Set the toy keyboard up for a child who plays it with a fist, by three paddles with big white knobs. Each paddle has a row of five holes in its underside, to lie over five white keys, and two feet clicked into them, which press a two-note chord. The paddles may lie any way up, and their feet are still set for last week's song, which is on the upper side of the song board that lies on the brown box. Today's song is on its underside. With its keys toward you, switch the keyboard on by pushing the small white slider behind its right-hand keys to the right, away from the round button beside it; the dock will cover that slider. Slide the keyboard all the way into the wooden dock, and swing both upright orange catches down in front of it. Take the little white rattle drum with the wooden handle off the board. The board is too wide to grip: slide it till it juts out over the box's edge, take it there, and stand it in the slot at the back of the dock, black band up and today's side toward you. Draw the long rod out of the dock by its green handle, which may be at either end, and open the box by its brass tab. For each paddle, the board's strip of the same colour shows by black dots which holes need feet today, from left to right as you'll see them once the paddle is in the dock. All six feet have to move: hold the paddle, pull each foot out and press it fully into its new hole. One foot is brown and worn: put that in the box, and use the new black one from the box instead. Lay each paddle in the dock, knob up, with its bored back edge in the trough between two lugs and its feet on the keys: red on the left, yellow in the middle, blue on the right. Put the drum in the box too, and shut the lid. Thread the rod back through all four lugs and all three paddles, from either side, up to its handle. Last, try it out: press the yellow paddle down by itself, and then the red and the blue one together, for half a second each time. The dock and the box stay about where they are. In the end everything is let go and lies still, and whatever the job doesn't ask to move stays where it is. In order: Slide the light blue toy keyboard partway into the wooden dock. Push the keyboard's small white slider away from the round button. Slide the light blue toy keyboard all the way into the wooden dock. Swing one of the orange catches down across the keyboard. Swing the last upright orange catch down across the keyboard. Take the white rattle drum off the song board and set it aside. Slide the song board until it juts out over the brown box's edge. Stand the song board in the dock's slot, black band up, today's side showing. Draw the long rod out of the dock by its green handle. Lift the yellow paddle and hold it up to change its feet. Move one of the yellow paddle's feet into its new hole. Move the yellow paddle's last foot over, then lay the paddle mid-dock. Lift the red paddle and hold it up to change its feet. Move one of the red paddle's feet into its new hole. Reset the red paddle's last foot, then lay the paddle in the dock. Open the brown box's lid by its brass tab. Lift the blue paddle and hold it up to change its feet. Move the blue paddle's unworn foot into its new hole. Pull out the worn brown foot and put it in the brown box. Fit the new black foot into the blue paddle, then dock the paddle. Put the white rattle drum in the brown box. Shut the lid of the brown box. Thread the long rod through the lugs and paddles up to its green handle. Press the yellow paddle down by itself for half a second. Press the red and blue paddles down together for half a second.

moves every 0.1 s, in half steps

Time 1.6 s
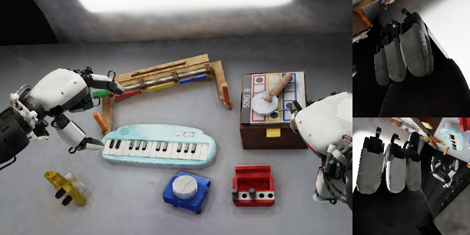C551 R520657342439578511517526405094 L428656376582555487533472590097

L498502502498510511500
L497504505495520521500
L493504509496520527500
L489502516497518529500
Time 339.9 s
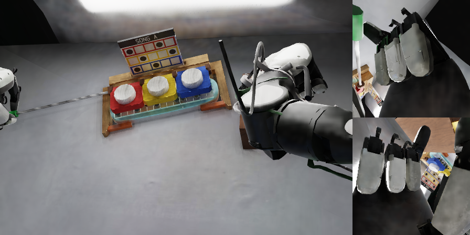C551 R515651359474597503487500401039 L364669398542591502495500600014

L512498498
L518498497
L518498497
L512498498
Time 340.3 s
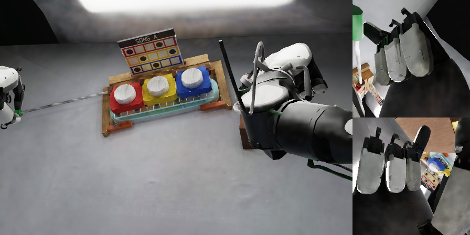C551 R515651359474597503487500401039 L367669398542591502496500600014

L504500497
hold
hold
hold
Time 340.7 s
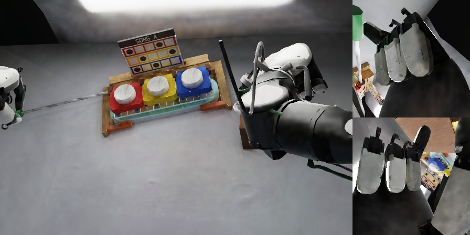C551 R515651359474597503487500401039 L367669398543590502496500600014

hold
L516502501
L531504501
L549504504
L556502505
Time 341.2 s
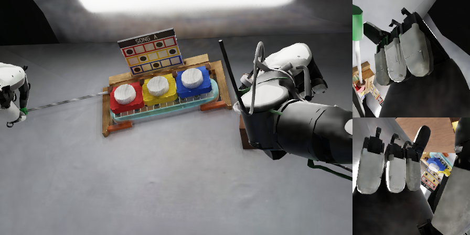C551 R515651359474597503487500401039 L371668398540592502496500600014

L543502503499500494500
L539502502499500494500
L535502502
L537502504
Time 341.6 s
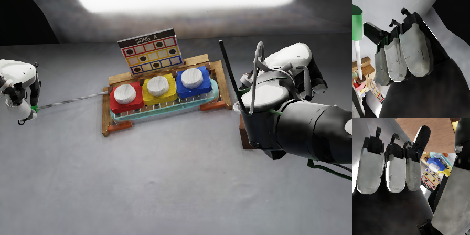C551 R515651359474597503487500401039 L377669399541591502496500600014

L527502502
L522502500
L520502501
L525502502
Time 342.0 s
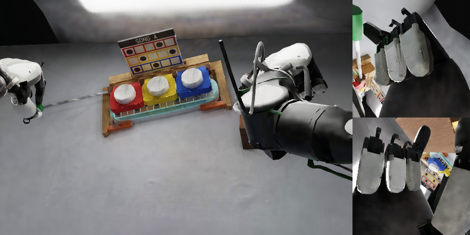C551 R515651359474597503487500401039 L380668399541591502496500600014

L529502501
L529502501
L533504501
L533504501499500494500
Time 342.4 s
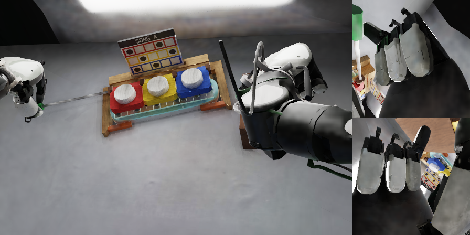C551 R515651359474597503487500401039 L380668400539592503495499600014

L530502499499500492500
L530502497499502492500
L530504497499502492500
L530504497499502492500
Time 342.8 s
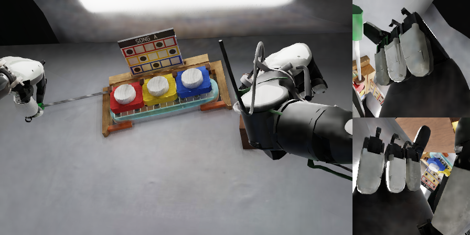C551 R515651359474597503487500401039 L380668400538592503495499600014

L530502497497502492500
L528502497497502492500
L522502498499502492500
L518502497
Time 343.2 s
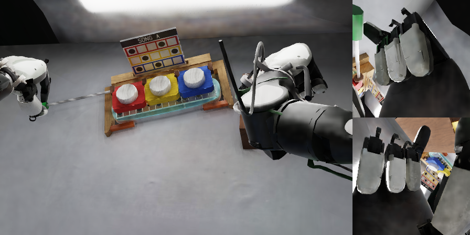C551 R515651359474597503487500401039 L383668400542591503495499600014

L508502497
L504502497
hold
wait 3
L491500495
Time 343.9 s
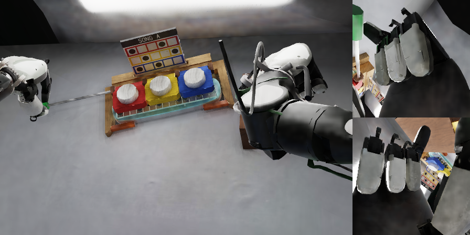C551 R515651359474597503487500401039 L384668400543590502495500600014

L483498493
L477498494
L469498497501498508500
L471498499502496510500
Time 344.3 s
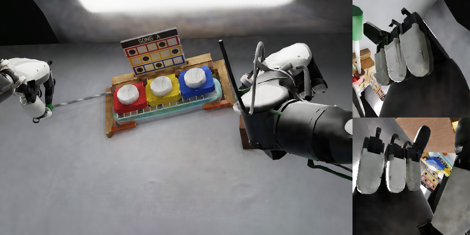C551 R515651359474597503487500401039 L386669399545589501496501600014

L478498500501496508500
L482500503501498508500
L487500504501498506500
L487500504
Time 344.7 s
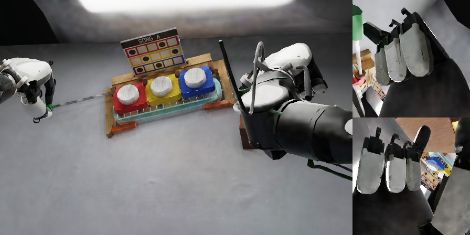C551 R515651359474597503487500401039 L386668398544590501496501600014

L490500504
L497500505
L490500504503498506500
L485500505503498506500
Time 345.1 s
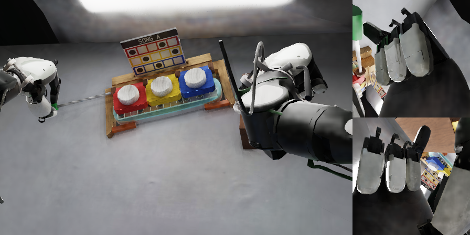C551 R515651359474597503487500401039 L389669399545589501497501600014

L476500504501498506500
L474500502501496506500
L472500505501496508500
L472500505501498508500
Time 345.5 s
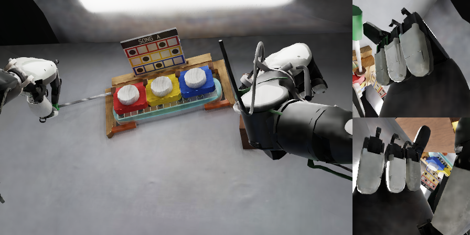C551 R515651359474597503487500401039 L389669398545589500496501600014

L474498504501498506500
L476498504501498506500
L480498503
L486500502
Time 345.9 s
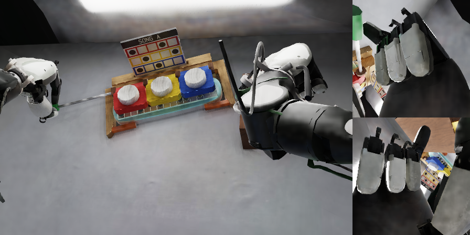C551 R515651359474597503487500401039 L389669398545589500496502600014

L488500500
L488500500
L494500501
hold
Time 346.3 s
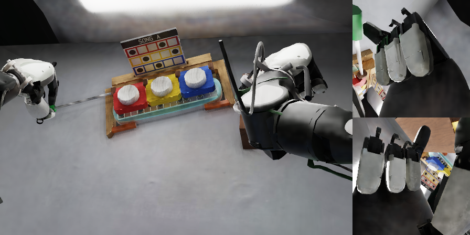C551 R515651359474597503487500401039 L387669398543590500496502600014

L502498502
L504498501
hold
hold
L508498497
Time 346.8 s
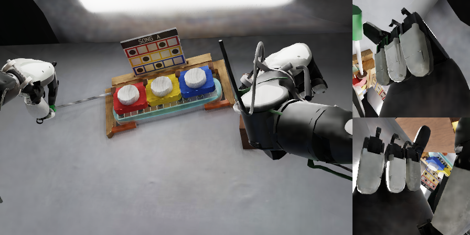C551 R515651359474597503487500401039 L387669398543590500496502600014

L512496490502498500500
L535498494
L557502499
L551500501499500494500
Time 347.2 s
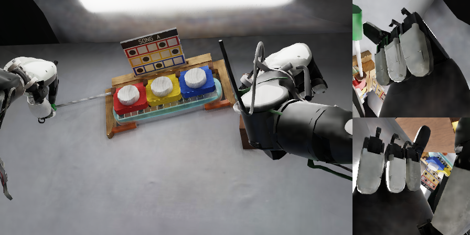C551 R515651359474597503487500401039 L389668398538592503494499600014

L561500504498502490500
L558500504499502494500
L556500507499502494500
L551500503499502494500
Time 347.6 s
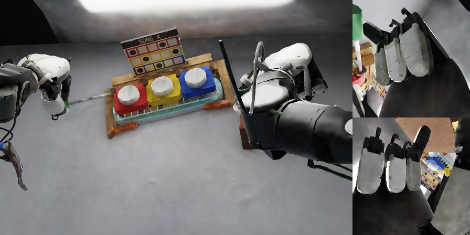C551 R515651359474597503487500401039 L396669399540592502495500600014

L543500503499500494500
L535500502
L533498503
L529498501
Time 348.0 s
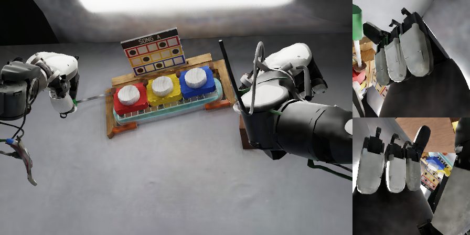C551 R515651359474597503487500401039 L400669400540592502494500600014

L529498501
L529498503
L527498502
L520498501
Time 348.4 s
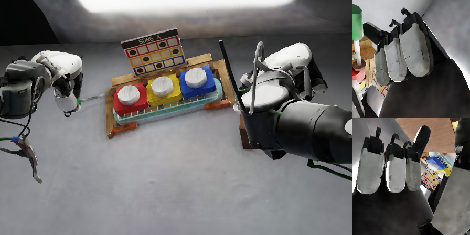C551 R515651359474597503487500401039 L402669400540592502494500600014

L514498500
L514498500
L514498500
L512498500
L510498500
L508498501
L508498499
L508500499
L506500499
L506500499
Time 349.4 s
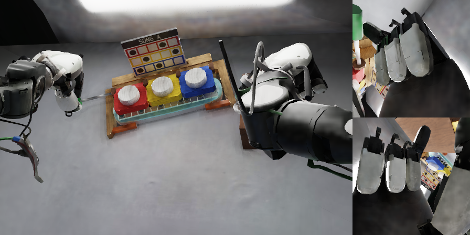C551 R515651359474597503487500401039 L403669400541591502494500600014

L506500499
L504500499
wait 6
L518500499
L534500496
L549500502
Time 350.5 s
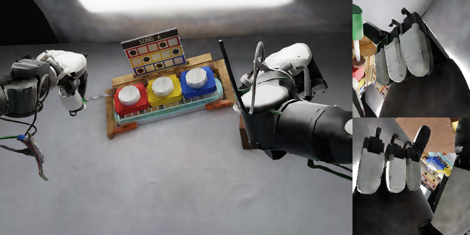C551 R515651359474597503487500401039 L405669400542591502493501600014

L554500507
L540500507
L531502505
L523500506
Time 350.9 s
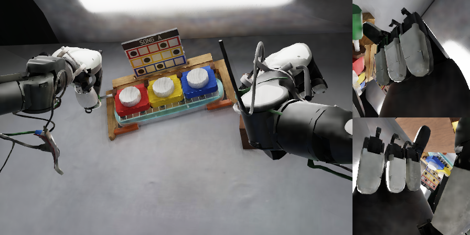C551 R515651359474597503487500401039 L415669400543590501494502600014

L524500508
L519500507
L513502506
L507502507
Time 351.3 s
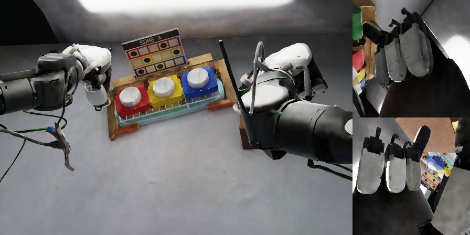C551 R515651359474597503487500401039 L420669401543590501494502600014

L503502506
L501500506
L499500506
L499500506
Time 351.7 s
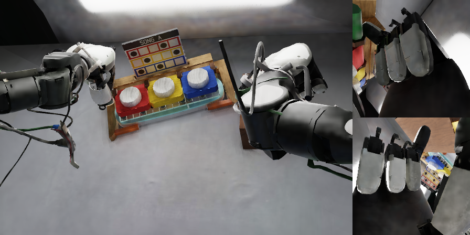C551 R515651359474597503487500401039 L422669401543590501494502600014

L499502506
L499502504
L497502505
L497500505
L497500505
L497502505
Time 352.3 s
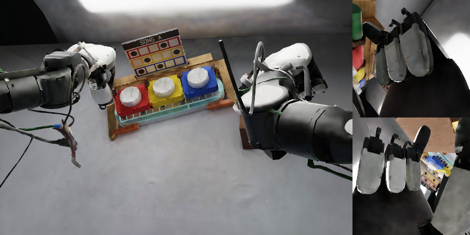C551 R515651359474597503487500401039 L422669401543590501494502600014

hold
hold
hold
hold
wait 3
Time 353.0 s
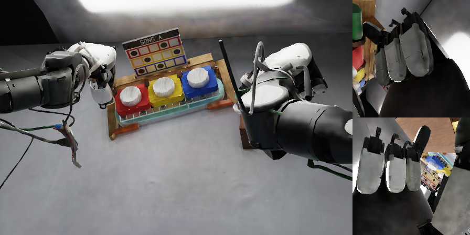C551 R515651359474597503487500401040 L422669402542591502494501600014

R474502517499494496460 L500500498500502500528
R449504533499488494460 L500500498500502500528
R428508543501486494474 L498502500500500500519
R437508533502488498493 L497504496498498500512
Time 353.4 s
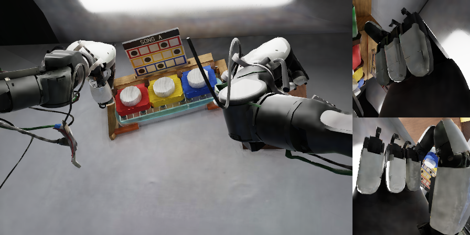C551 R507652364478598502493500400000 L422668403542591503495499600027

R439508533499486496500 L486490492498498500509
R438506539501486494500 L476474490498500500507
R433504546503486493500 L466462490500498500506
R447506531501488496500 L461470497500494502505
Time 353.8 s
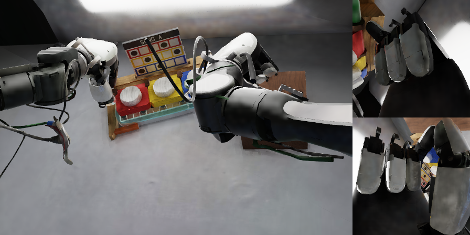C551 R498652371483599501501501400000 L424664400545589499500501600030

R442506530500488498500 L444474483504502510505
R439506537501486494500 L435476464505510515505
R433504546503486493500 L429474453505516517500
R446504529502490498500 L440484470504508513500
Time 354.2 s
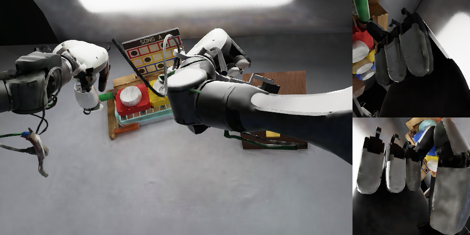C551 R488653377487599500509501400000 L420660393540591497510499599031

R442504528500488498500 L438484468506506513500
R439506537501486494500 L436482456507512517500
R433506546503486491500 L434480444505516519500
R446504529501488496500 L441484465504506513500
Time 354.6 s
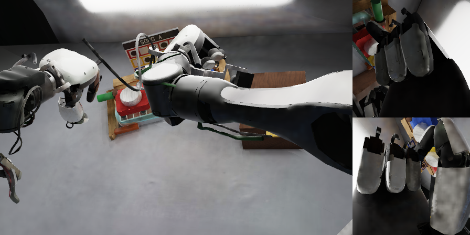C551 R479654384492600500517501402000 L415657384534594495523497597031

R440504528500488498500 L440482468504506513500
R439504535501486494500 L438480458507512517500
R434506544501486494500 L436478448507516517500
R444504530502490498500 L443482465506508513500
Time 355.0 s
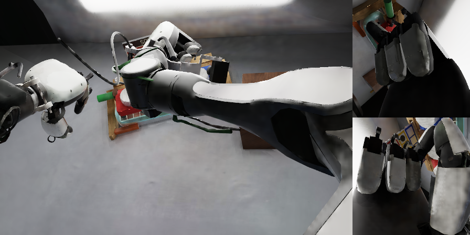C551 R471655390496600500525500403000 L410655376528596494534496594031

R440504528502488498500 L440480468507506515500
R441504534501486494500 L441478463507510517500
R441504536501488494500 L440478459507512517500
R444504530499490496500 L446480467509510515500
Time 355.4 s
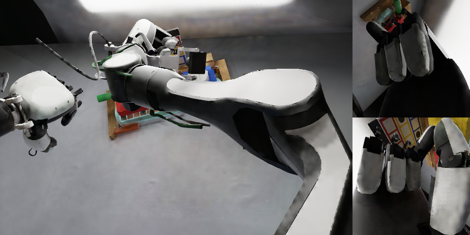C551 R460656397501600500534500406000 L405652367521597493546497589031

R460504515500494500500 L453484486508502511500
R481502505 L456484491506500511500
R494500501 L461484488508502511500
L463484488508504511500
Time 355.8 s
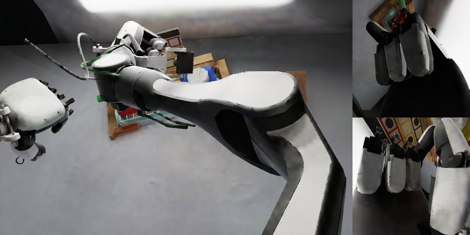C551 R455656398500600499536500407000 L402651362517598493551497586031

L464486490508502511500
L467484496508500509500
L469486497507500507500
L469486499507500507500
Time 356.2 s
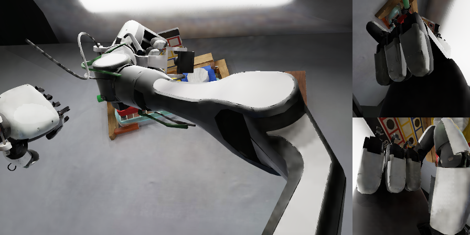C551 R455656398500600500536500407000 L399650359514599493554498584031

L469486499508502509500
L474484500507500507500
L477486506507498505500
L480488512507496503500
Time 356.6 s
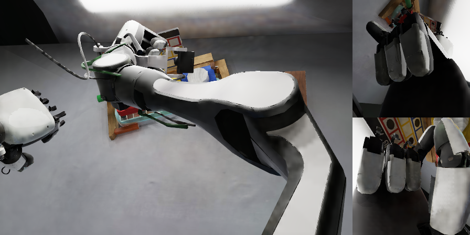C551 R455656398500600500536500407000 L398649357513599493556499583031

L480490514507496505500
L482490513507496503500
L484490511507496503500
L482490513507496505500
